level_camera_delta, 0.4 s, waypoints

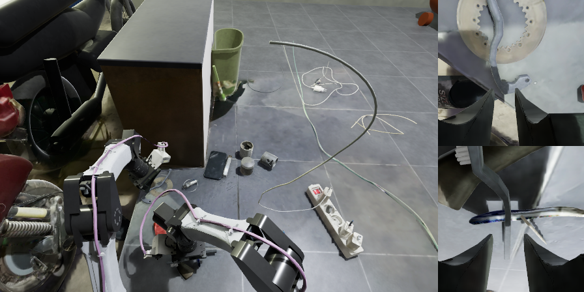R -40 791 255, -1 100 0, -16 0 99, 33. L -260 765 480, 25 95 18, 71 -5 -71, 22. Camera 821, 2 74 68, 100 -3 0

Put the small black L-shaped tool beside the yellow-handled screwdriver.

R503507498500502500499 L499474511507500500499
